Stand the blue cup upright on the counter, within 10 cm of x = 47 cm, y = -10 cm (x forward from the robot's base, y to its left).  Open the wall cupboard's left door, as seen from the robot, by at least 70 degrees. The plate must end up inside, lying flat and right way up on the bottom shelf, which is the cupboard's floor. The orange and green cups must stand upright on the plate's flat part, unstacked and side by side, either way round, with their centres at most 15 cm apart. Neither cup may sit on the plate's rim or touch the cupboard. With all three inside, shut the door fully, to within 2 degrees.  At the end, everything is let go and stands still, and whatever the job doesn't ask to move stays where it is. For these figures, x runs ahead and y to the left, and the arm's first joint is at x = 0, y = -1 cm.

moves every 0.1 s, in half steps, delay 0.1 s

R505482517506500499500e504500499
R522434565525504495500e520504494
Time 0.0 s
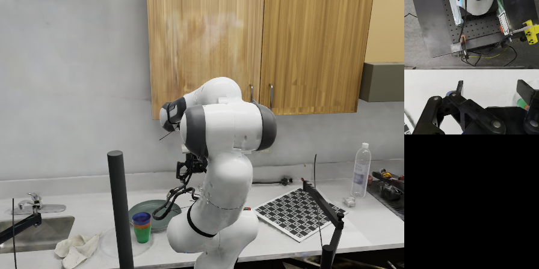C519 R500654546504597475401501486088e519563447

R548356630551510492500e539508489
R582262683578518489500e564514484
R568294642564518494500e556512485
R594242643574526496500e571518483
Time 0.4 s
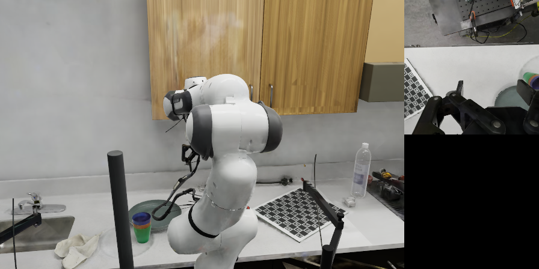C519 R507637564509600498401508490088e522564447

R568322591551520498500e551514490
R607266609565528499500e565516499
R647228611577536503500e576520507
R624280586560530504500e562516508
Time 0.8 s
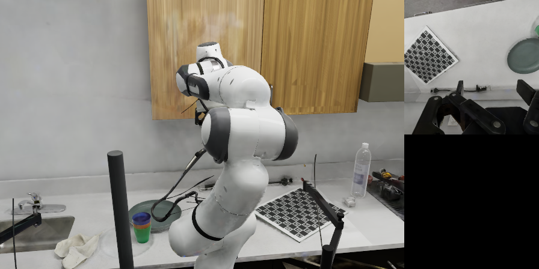C519 R521604581512595530401511504088e531566444

R644276565559534510500e565518511
R642304546553534510500e560518514
R621338538546530507500e549514518
R575396523527518505500e534510515
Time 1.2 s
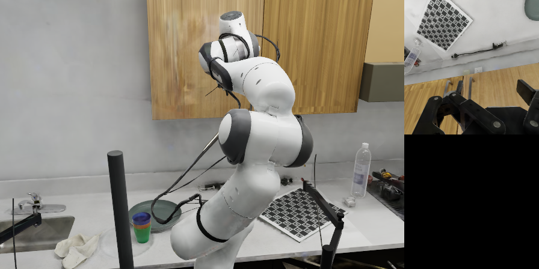C519 R543572590517581555403505523088e540569445

R534448515513510505500
R508476512505506503500
R502488511
R504490511
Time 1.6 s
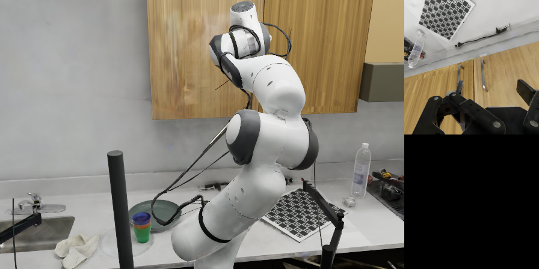C519 R549564592518577561404500528088e543570446

R506490509
R506490509
R505494507
R503496505
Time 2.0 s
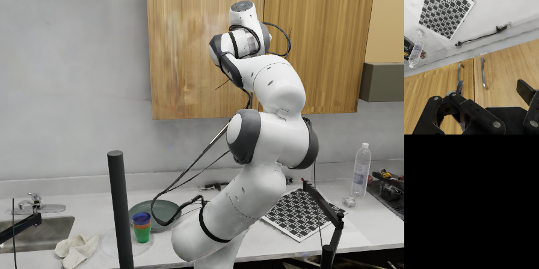C519 R550563592518577561404500529088e543570446

hold
hold
hold
hold
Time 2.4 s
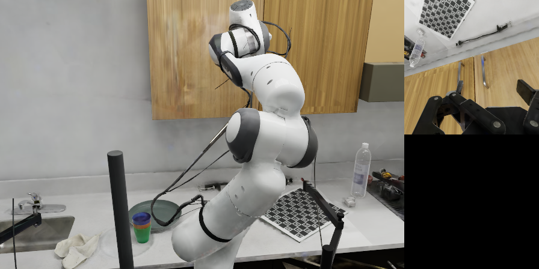C519 R550562593519577561404500529088e543569447

R499502496
R501502496
R499502496
R499502496
R499502496
R504520519500500500460
R510540541500500500460
R514558564500498500460
R509550559502498498460
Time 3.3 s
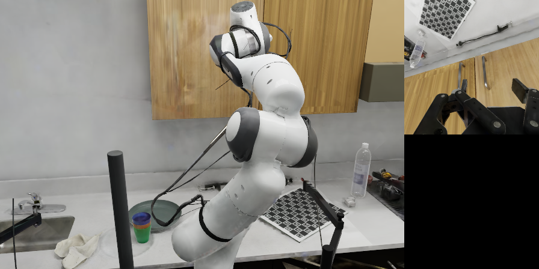C519 R551564595519577561405500530071e543569448

R508554563502498498468
R510552565502498498478
R512558574502498498487
R509546559
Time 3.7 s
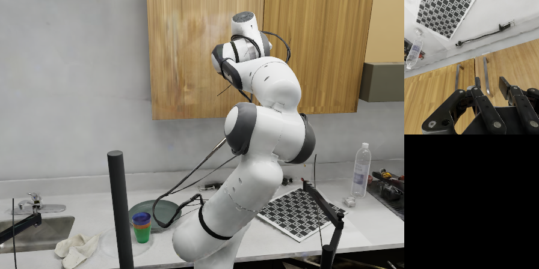C519 R553572604519577561405500530036e543568453

R508550561
R510552565
R512560574
R507550558
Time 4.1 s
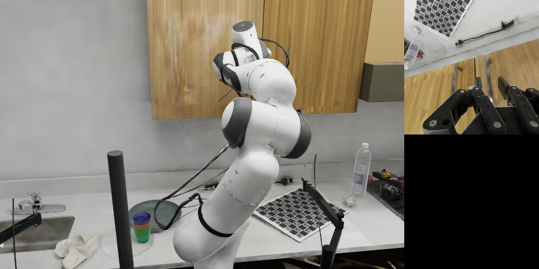C519 R555579612521577561405501531034e541566459

R502536543
R499522528502494502500
R498512520504494503490
R499510516504494503490
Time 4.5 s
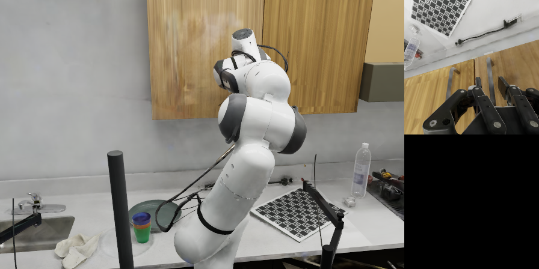C519 R556584618521577560405502531033e540565463

R498506512502494502469
R496506509502494502476
R496506509502494502479
R498504508502494502489
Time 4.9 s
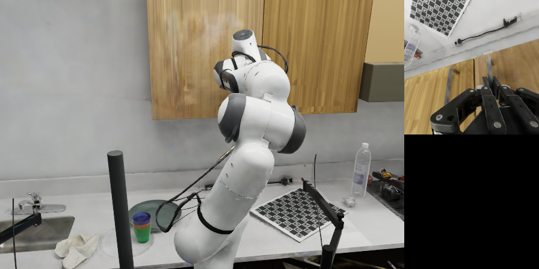C519 R556585619521577561405501531010e540565464

R501504506502494502492
R501504506502496502492
R501504506502496500492
R501504506
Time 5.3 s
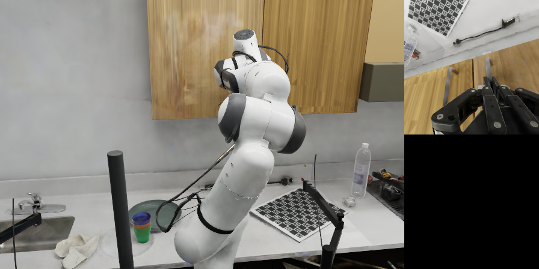C519 R556585619520577561405500530009e540565463

R501504506
R501504506
R501504506
R501504476
R501504445500500500492
R500504416
R502504419
R497506404
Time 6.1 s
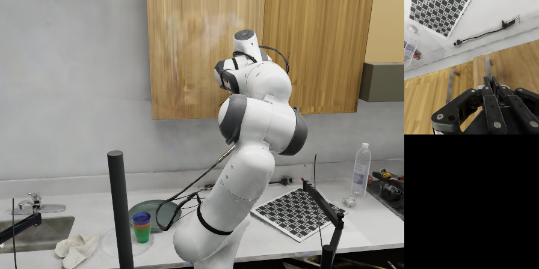C519 R556585616520577561405501530009e540566460

R493504393498502502492
R491506380
R491504398
R486504397500504500491
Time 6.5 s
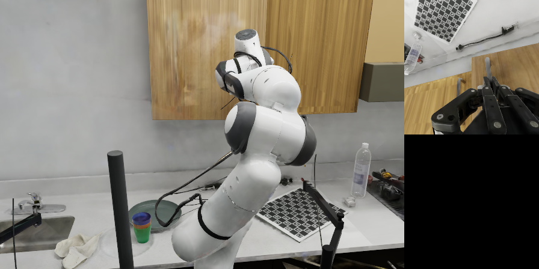C519 R556585605519578560405500530009e543568451

R482504395
R478504384498504500491
R481504402
R475504399
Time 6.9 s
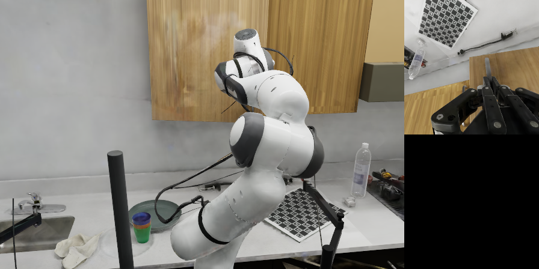C519 R554585593519579559405499531009e545572441

R471504398500504498491
R467504389500506498491
R471504409500506498491
R466504406
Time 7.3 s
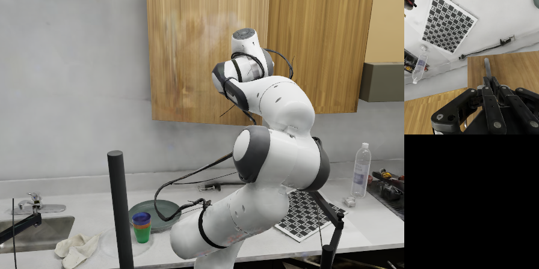C519 R551585582519580557405499532009e546577432

R460504402
R453504395500506498491
R460504413
R455504410
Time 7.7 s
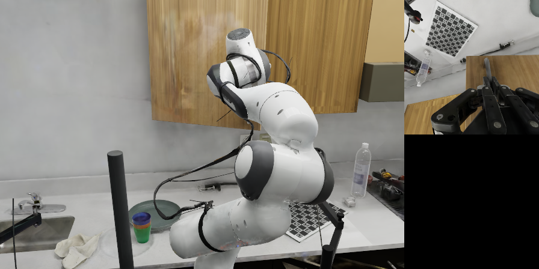C519 R546585571520580557406500534010e546582425

R451504409
R442504401500504500491
R451504417
R445504418500506500491
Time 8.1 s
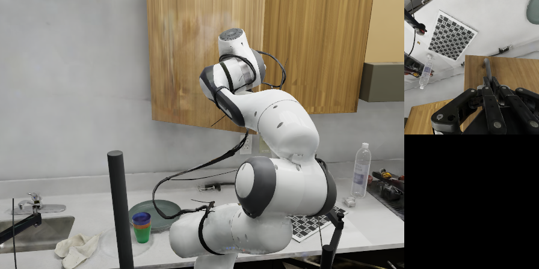C519 R541585561521580556406500534009e546586419

R441504419
R434504412500506500491
R445504428
R439504429
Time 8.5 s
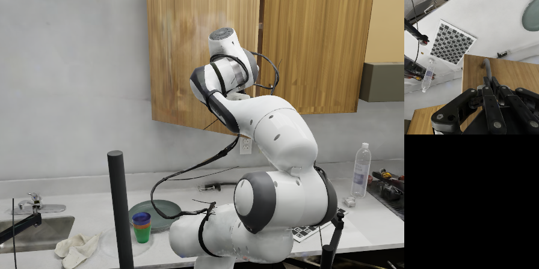C519 R534585551521581554406501535009e545590414

R435504428502506500491
R426504422502506502491
R437504437502506500491
R432504440502506500491
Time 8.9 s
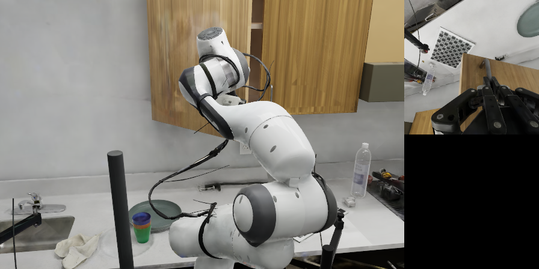C519 R526585542521582553407501536009e544594410

R430504441502506500492
R421504435502508500492
R435504448502506500492
R428504449502506500492
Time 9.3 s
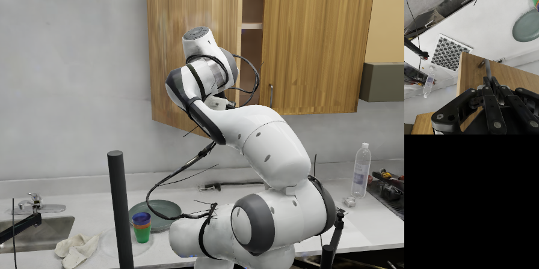C519 R517585534522582552407501537009e543596408

R424504450502506500492
R415504446502506502492
R429504457500506502491
R423504458500506502491
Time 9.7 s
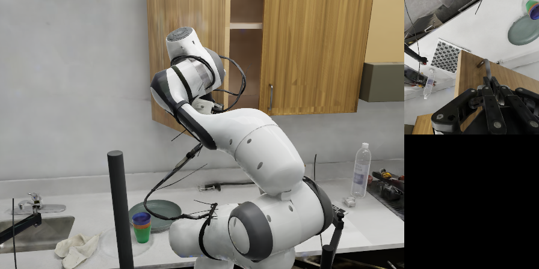C519 R507585527522582553408500538009e541597406

R420504462498506502491
R408504457498508502491
R427504467498508500491
R422504470496508499491
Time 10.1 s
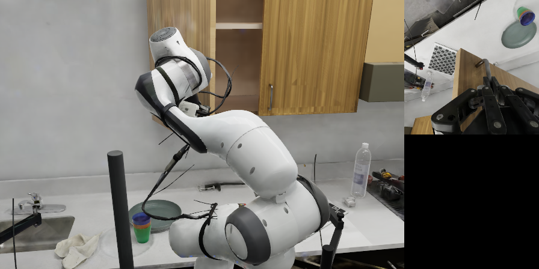C519 R497585522521582553408499538009e539596406

R418504472496510499491
R412504472494510499491
R425504477494510499491
R432504483494510499491
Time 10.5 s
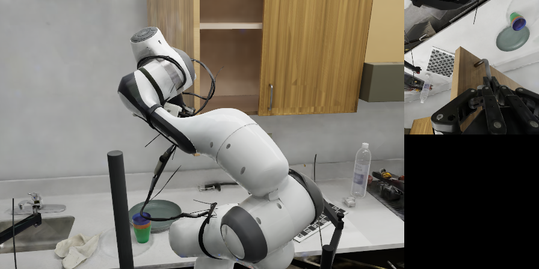C519 R486585517521582553408499539009e537594406

R441504488494510499491
R449504492496510499491
R453502493496508497491
R458502496496508497491
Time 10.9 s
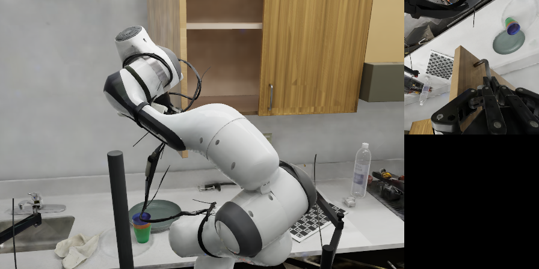C519 R478585515521583551408499540009e534591408

R464502497496508497491
R468502498498508498491
R472502499498510498491
R472502499498510498491
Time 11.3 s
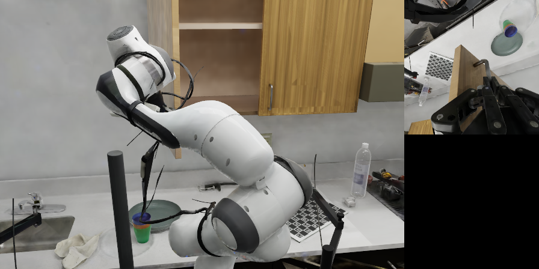C519 R474585514521584551408499540009e532589409

R472502499498508498491
R478502500498508498491
R484502501498508498491
R489502502498508498491
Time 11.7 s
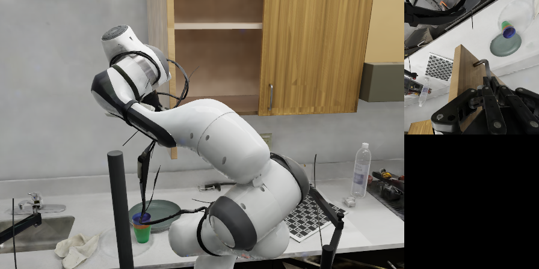C519 R471585514522584550409499540009e531588409

R491502502498508498491
R491502502500508498491
R493502503500508498491
R495502503500508498491
R497502504500506498491
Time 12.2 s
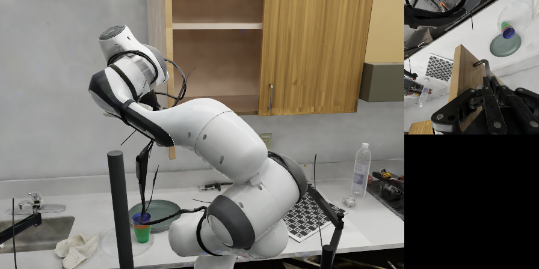C519 R470585513522584550409499541009e530588409

R503502505
R505502505
R505502505
R505502505
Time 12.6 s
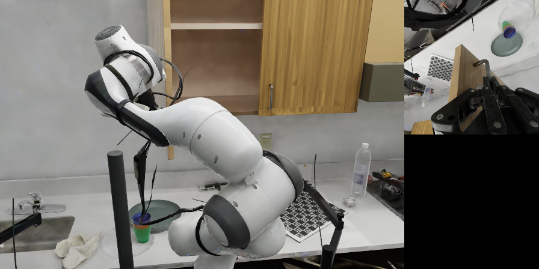C519 R469585513524584549410500543009e528587409

R505502505
R505502505
R505502505500502500517
R505502505500502500517
R505500505500502500517
R506498501500500500508
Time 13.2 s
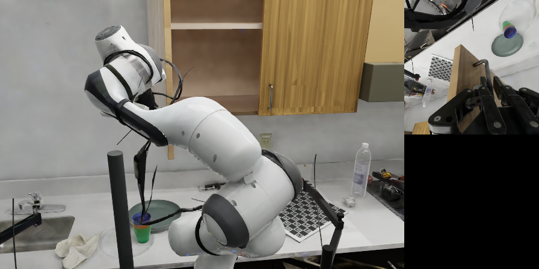C519 R469586514524584548410501544022e528587409

R503492466504494503500
R501486433503488505500
R500486408505482507500
R522500396502472513500
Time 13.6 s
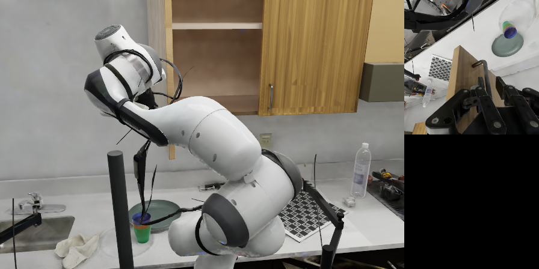C519 R469585512523584549410500543027e529587409

R544514399499466516500
R557524416499464516500
R574540433495460517500
R582552445490456518500
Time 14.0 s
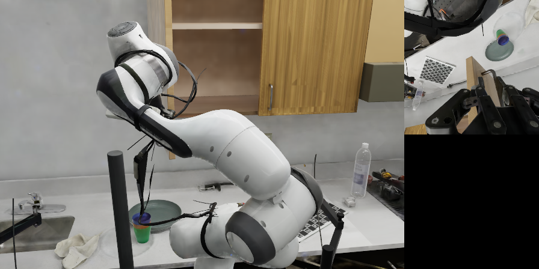C519 R473583500512585552406494532027e540596407

R578554456489458516500
R581560471485460515500
R583564484481462515500
R583566494479464512500
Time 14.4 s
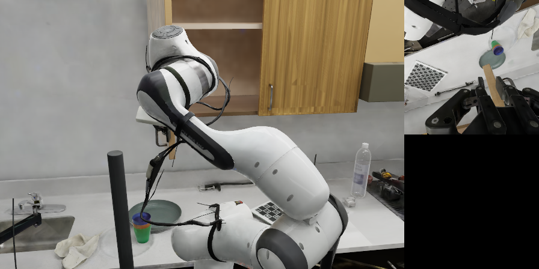C519 R485588496497588548402487518027e554607408

R577568511476468509500
R572568526476472506500
R571568541477476502500
R553556533482480498500
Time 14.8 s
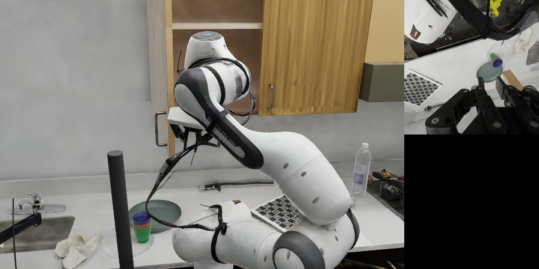C519 R496595498487592536402483509027e562613411

R543558539484484499500
R538560546486484497500
R538568556486486497500
R527556548490486498500
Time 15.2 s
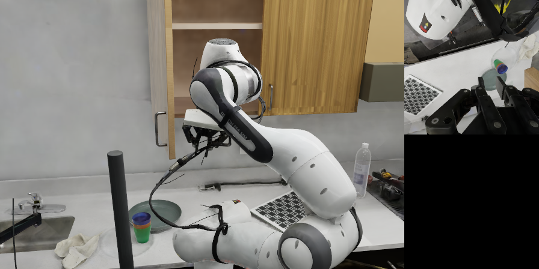C519 R504602505486595527402483507027e566613414

R516560554492486498500
R510562561494486499500
R509570569496486499500
R505560556496486499500e506496509
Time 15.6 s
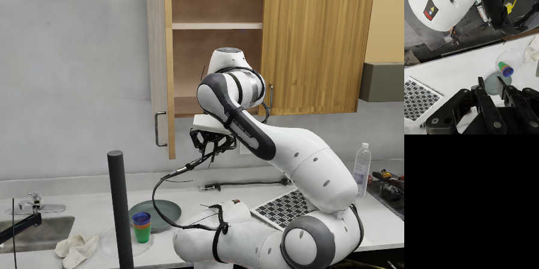C519 R508609513486596523401484506027e568613416

R499564557498486502500e507500507
R496568560501486504500
R499576567501486504500
R498568553502486502500
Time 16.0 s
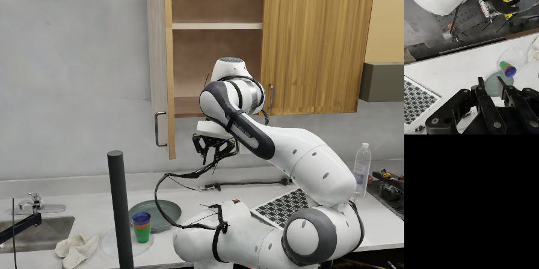C519 R509617522484596521402483504027e569612418

R494570552503486505500e498502498
R489572555505486505500e496500497
R488580563505486507500
R490570549503488505500
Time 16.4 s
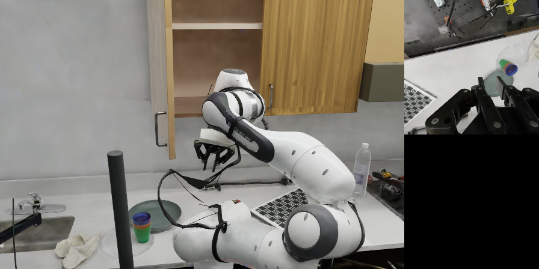C519 R509626530480596521402480502027e569612419

R486572550503488505500
R481574553505488507500
R480582559507488507500
R481570547505488507500
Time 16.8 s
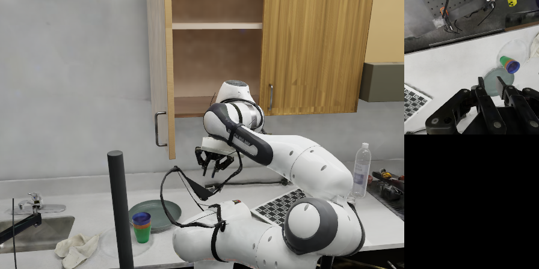C519 R509635539477595522403476501027e570610420

R477572546505488507500
R474572550504488509500
R470578557504488509500
R471566545503488507500
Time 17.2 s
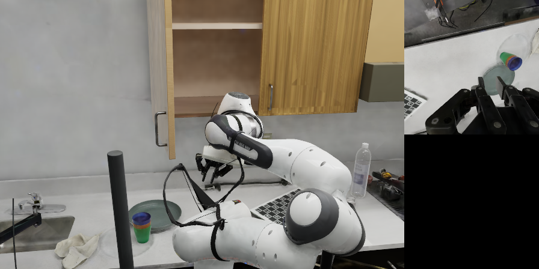C519 R508644547473593524404472500027e571608423

R464568546501488506500
R461568551500490508500
R460576559500490510500
R462566548500490508500
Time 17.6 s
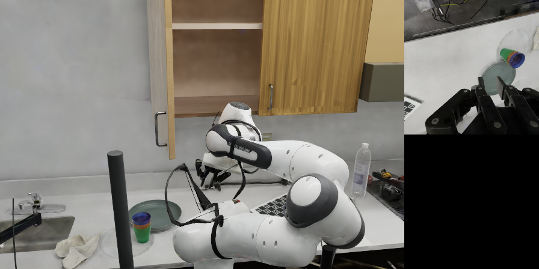C519 R507653555469592524405468501027e572604428

R460566549501490506500
R459566553501492506500
R458572559498494508500
R462560548499494506500
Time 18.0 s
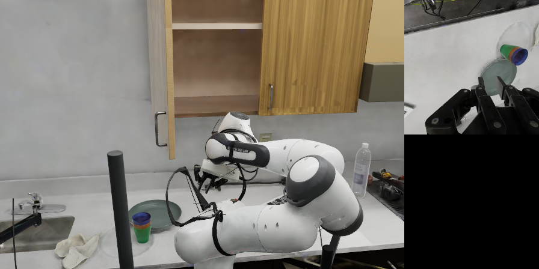C519 R504662562465591524407464501027e573599436

R463560554497494505500
R462560560497496505500
R458568567496498507500
R461558553497498504500
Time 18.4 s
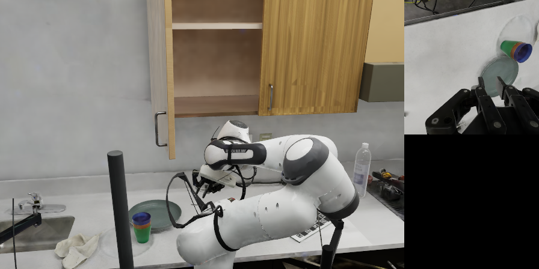C519 R501670570462589523408460503027e574593447

R461560555495500503500
R458560559493502503500
R456566567493504505500
R459556553493502503500
